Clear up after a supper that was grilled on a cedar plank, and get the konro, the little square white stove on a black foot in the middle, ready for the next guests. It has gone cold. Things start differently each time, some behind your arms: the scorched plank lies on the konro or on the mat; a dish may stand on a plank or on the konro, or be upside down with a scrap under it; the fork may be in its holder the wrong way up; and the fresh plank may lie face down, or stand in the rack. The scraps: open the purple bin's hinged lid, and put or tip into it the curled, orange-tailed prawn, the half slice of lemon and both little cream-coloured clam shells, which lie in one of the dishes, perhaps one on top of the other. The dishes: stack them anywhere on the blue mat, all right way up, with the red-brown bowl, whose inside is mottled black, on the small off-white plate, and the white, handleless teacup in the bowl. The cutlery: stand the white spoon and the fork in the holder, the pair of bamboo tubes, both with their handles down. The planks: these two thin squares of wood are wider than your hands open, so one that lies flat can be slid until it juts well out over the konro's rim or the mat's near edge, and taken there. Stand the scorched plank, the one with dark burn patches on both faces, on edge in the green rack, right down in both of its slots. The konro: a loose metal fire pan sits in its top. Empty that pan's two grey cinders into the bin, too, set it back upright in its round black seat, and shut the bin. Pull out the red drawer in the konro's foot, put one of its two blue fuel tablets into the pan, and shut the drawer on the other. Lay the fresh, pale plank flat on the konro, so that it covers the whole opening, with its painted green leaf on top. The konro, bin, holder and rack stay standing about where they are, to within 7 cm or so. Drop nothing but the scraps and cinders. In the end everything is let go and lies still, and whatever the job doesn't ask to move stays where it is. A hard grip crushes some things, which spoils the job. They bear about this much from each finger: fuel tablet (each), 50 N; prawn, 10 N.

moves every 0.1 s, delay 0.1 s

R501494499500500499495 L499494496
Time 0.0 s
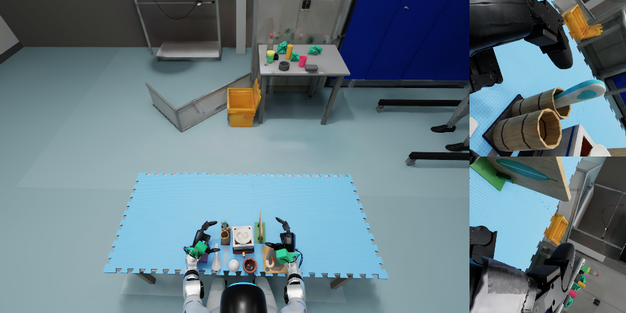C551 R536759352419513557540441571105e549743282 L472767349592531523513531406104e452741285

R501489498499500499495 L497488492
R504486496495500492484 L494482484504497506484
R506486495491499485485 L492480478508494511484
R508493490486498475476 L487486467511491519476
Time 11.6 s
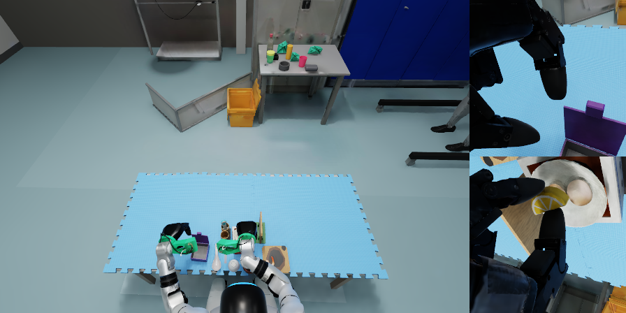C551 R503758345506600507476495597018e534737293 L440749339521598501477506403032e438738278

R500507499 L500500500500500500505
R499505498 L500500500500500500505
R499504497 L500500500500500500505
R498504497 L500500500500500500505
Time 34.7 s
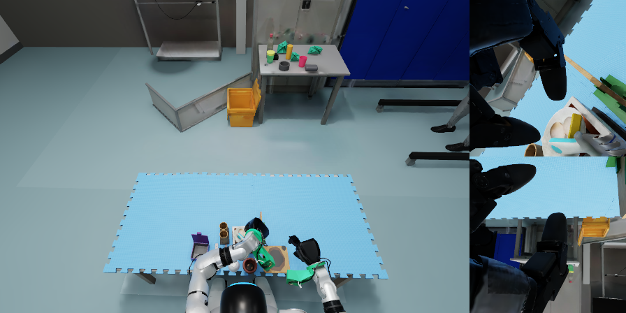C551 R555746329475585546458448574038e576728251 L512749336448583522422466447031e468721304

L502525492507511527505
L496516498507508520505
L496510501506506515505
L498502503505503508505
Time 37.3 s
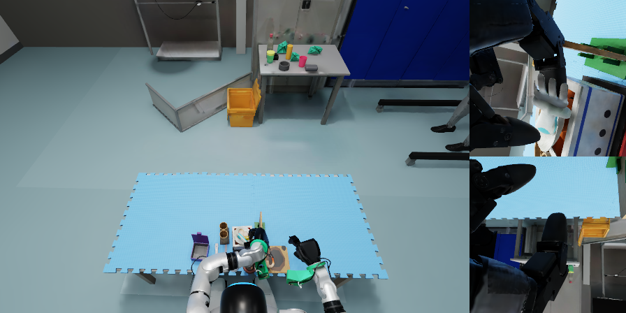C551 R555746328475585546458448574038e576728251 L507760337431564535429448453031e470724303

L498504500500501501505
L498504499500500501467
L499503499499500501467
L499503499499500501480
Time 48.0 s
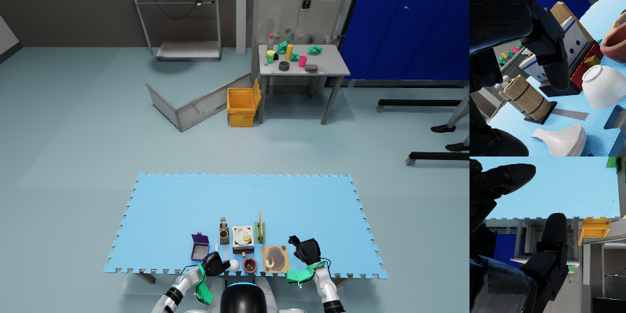C551 R555746328475585546458448574039e576728251 L471778319496587549401501489058e428732265

L495514498499505502505
L496508497499501501505
L497503497499499500505
L497502499499498499505
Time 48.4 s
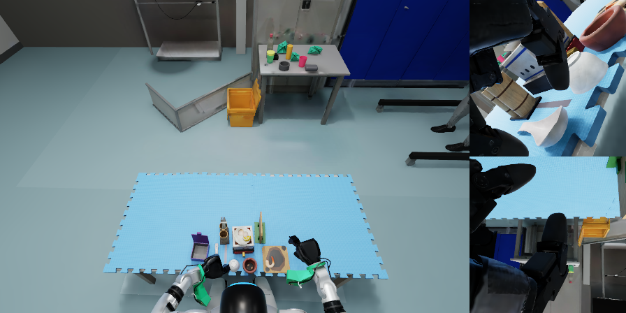C551 R555746328475585546458448574039e576728251 L470782318497587549400498497058e429733267

L497502498499498499505
L497502498499498499505
L498500499500498499505
L498499501500499499505
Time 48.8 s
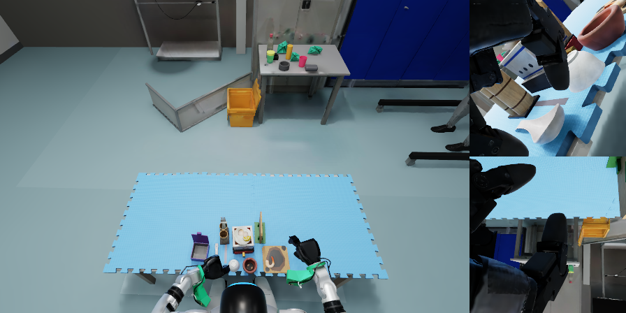C551 R555746328475585546458448574039e576728251 L470783317497587549400499496058e429733267

L499499501500499500505
L500500500500500500505
L499500500500499500505
L500500500500500500505
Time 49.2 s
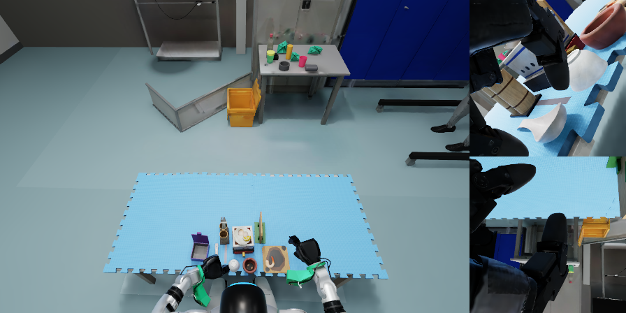C551 R555746328475585546458448574039e576728251 L470783318497587549400499496058e430733267

L500500500500500500505
L500500500500500500505
L500500500500500500505
L500506504500500500505
L500512508500500500505
L498517509500500501505
L497518508500500501505
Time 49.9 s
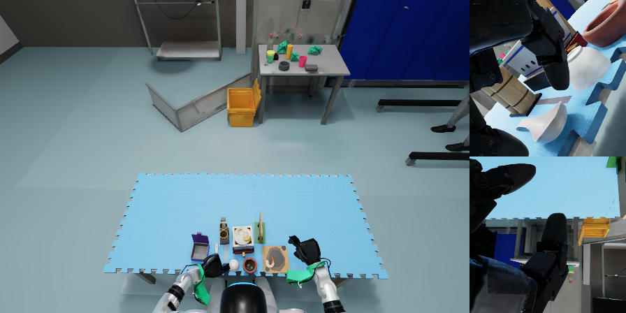C551 R555746328475585546458448574039e576728251 L470785320498587549400501495058e431734268

L497515506500500501487
L498511504500500502487
L499507501500500502460
L500503500500501501460
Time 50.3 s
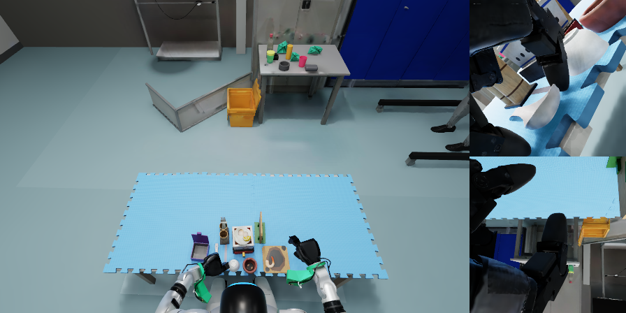C551 R555746328475585546458448574039e576728251 L469789322497587549400500494041e433736270

L499502499500501501462
L499502499500501501464
L499502499500501501464
L499502499500500501464
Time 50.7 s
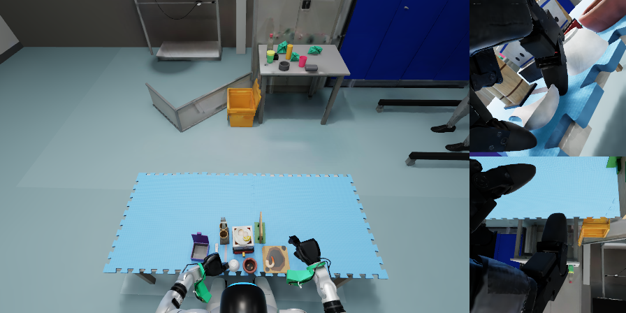C551 R555746328475585546458448574039e576728251 L469789322498587549400500495041e433736270

hold
hold
L500496499
L500490499
L501486499
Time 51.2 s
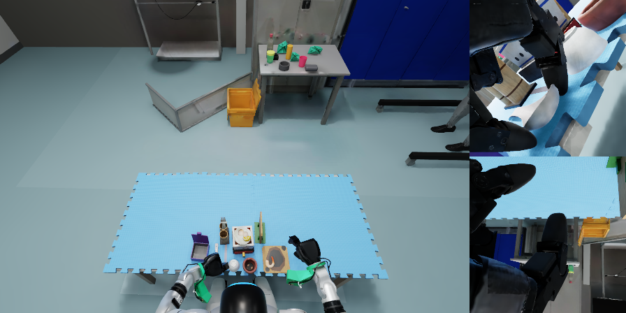C551 R555746328475585546458448574039e576728251 L469789322496587549400498495041e433736270

L502484500
L503487502
L503492502
L503496501
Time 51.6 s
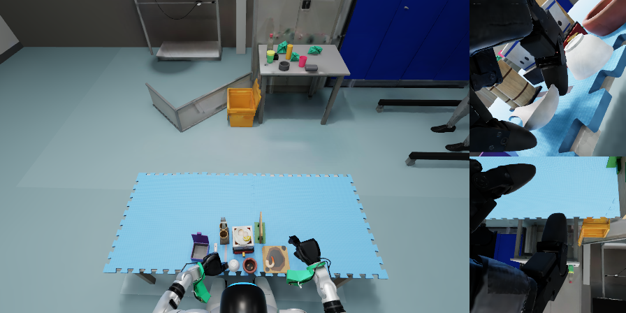C551 R555746328475585546458448574039e576728251 L469786321495587549400498495041e431734269

L502496502
L502496502
L502496502
L502496501
L502498501
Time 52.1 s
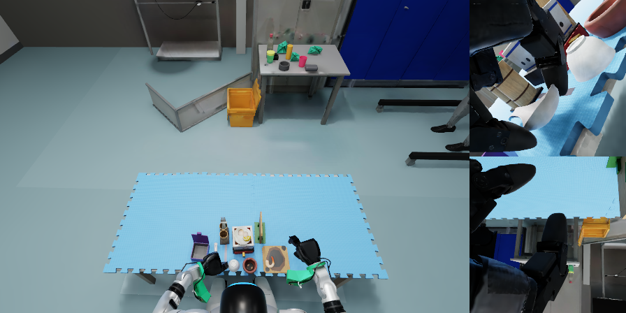C551 R555746328475585546458448574039e576728251 L469785321496587549400499494041e431734269

hold
hold
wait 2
L501489498
L502479496
